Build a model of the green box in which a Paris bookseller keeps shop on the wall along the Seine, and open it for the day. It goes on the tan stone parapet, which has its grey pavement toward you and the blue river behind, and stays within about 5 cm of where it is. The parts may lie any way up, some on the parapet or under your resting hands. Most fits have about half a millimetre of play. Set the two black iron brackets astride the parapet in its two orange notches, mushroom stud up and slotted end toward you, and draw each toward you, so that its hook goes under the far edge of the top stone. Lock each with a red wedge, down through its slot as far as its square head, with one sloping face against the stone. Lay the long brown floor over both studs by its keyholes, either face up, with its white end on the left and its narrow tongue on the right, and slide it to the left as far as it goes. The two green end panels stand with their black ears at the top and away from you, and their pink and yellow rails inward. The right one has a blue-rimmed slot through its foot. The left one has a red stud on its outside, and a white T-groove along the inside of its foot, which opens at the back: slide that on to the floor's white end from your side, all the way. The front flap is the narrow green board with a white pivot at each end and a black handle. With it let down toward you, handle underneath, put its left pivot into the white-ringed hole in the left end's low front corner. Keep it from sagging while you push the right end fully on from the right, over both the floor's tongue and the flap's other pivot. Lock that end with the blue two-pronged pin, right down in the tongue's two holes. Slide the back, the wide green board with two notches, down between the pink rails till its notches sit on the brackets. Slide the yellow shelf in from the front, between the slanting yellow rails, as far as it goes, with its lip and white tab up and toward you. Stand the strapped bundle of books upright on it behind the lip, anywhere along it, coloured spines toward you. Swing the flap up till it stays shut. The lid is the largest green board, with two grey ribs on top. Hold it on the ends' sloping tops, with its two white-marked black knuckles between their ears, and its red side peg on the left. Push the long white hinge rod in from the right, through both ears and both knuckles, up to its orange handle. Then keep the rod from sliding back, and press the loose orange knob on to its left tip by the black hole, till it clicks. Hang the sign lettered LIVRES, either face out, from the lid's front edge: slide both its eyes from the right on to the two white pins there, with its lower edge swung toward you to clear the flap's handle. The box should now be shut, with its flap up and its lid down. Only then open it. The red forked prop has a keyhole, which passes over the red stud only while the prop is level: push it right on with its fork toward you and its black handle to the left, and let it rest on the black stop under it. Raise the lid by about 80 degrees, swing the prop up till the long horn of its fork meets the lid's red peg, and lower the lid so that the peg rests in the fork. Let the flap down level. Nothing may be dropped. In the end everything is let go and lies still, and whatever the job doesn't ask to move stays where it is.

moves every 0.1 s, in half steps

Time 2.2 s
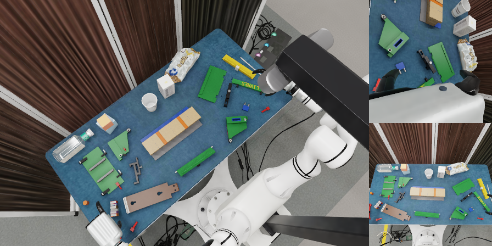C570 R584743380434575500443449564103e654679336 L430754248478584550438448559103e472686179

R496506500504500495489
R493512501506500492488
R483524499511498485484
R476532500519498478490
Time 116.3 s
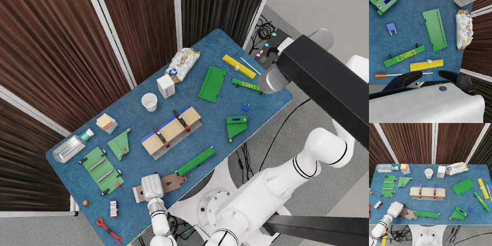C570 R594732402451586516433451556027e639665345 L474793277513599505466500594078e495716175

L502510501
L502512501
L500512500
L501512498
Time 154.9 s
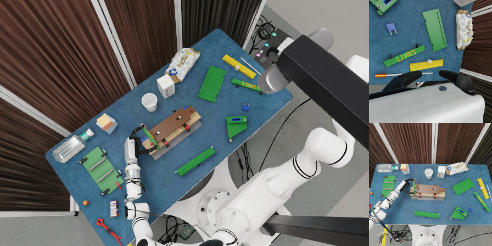C570 R594732402451586516433451556029e639665345 L462769327578517561439498579096e476723219

R493510488501496498520 L494498495
R487520476501490494520 L487498489
R480532457499484488532 L480494486498500499500
R475538450501482485525 L478488485496500498500
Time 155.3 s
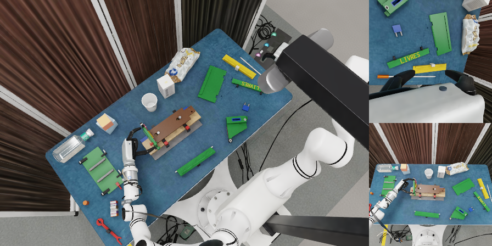C570 R591736396455589513426455550057e638666346 L459768325578517561438499579096e474721218

R474536452500482487514 L482486487496500498500
R475538450499482488524 L488478492489498495493
R474542448500482487523 L491466500485496490493
R471544444499480484514 L490456502485494489500
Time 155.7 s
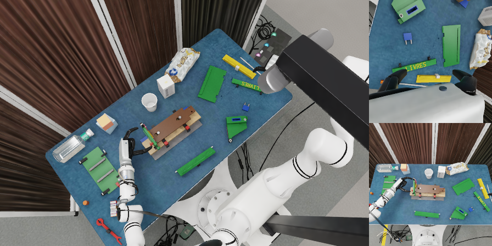C570 R587743387462592509417462541081e637667347 L458763324578517561438506578096e470716212

R482526467500488491500 L489474499492496494500
R483526465500488491517 L496470505488496492495
R478536454500482487516 L498458508484494488495
R470544441499478484510 L498442513483492485500
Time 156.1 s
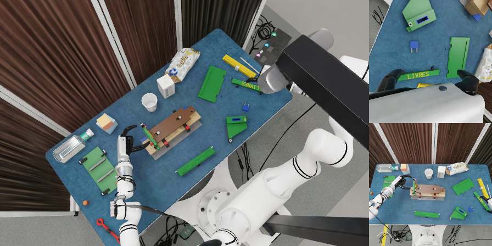C570 R582751378471595505409470530096e634668348 L457754326576516562436520574090e465707207

R483528465498488490500 L496468505488494492500
R483528465498488490500 L497468505489496490494
R479536457500484487500 L502458510485494486494
R470542441499480484500 L502446514483494485500
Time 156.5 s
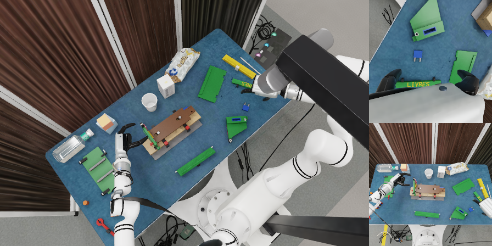C570 R578757370479598503404479520097e631668350 L456746327575515564435533568084e462698207

R482526465500488491500 L502466510489498490500
R482526463498488490500 L499478506488498492495
R480536455500484487500 L504478506485494486495
R472544442499480484500 L504466511483494485500
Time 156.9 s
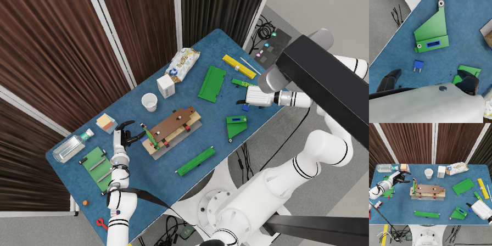C570 R573764361487599501401487509097e627669351 L456740329574514566436545562078e458685211

R482528465498486490500 L503480508489498490500
R482526465498488490500 L499486506489496490494
R479536457502484487500 L501486507484492483494e503418546
R477538447500482487500 L502480510485492484500
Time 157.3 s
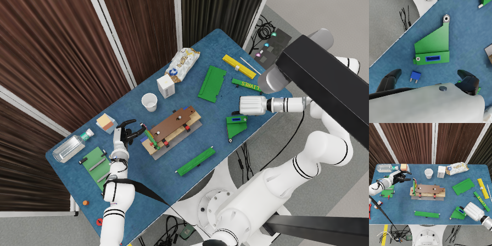C570 R569770353495600501400495498097e622671353 L457737331573513567439556556072e457671218

R481530460499486488500 L500474513485486475495
R484524468498488490500 L502480510480486473495e504482515
R491514482500494496500 L507472512481484466492
R496504494e505500498 L510474511481484471495
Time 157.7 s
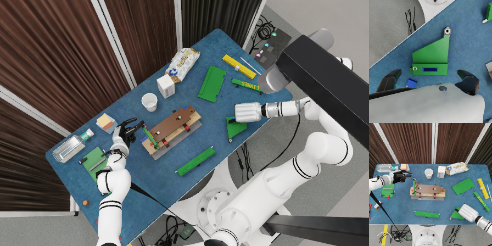C570 R567774348500600500400500492097e619672354 L457733332568509573447574541061e458666222

L512478508481482471492
L514480507482484473494
L516484503482482473491
L519486502482480473494
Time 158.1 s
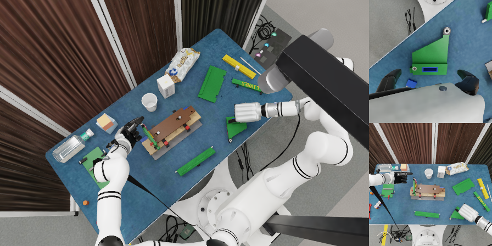C570 R567774348500600500400500492097e620672354 L460729334560506580457587526048e460662226

L523492498483480474492
L523498493483478476495
L525508490482476478491
L530512488481478480494
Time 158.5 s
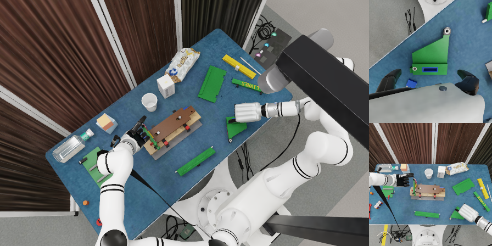C570 R567774348500600500400500492097e620672354 L464729333544506590473596506033e462657230

L535524483481478480500
L535530482482476482500
L540538477481476484500
L543538476480476486500
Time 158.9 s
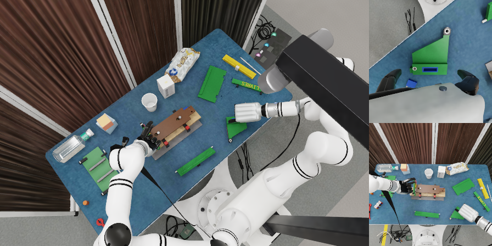C570 R567774348500600500400500492097e620672354 L471735329527514595487599489031e464654234

L543542474477476487500
L544542472477476489500
L549548468477476489500
L554552466474478490500
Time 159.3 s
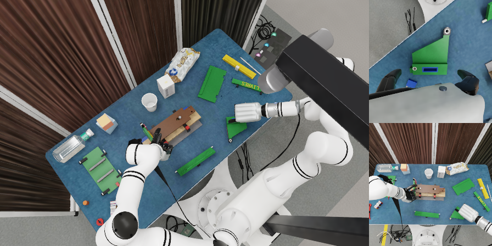C570 R567774348500600500400500492097e620672354 L479743323508528596500596472031e467651240

L535534479485490495500
L535532479485490495500
L536544471478480494500
L538536476483490494500e528488540
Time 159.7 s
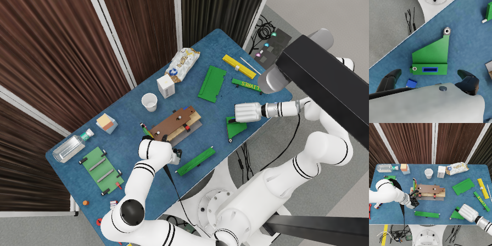C570 R567774348500600500400500492097e620672354 L486751319500539592508592461031e470651246

L537536473481490493500e531486542
L534542470477482493500
L534536476482488496500
L533538473480488495500e544492548
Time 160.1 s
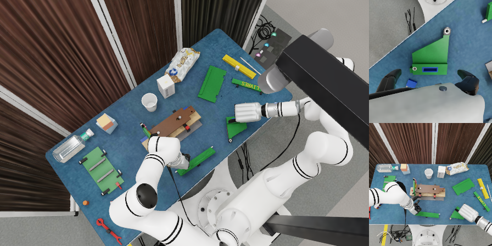C570 R567774348500600500400500492097e620672354 L492758313493551586516585450031e476649255

L537544469476484495500
L534538474480488495500
L533538473480490495500
L535546468477486493500e540520546
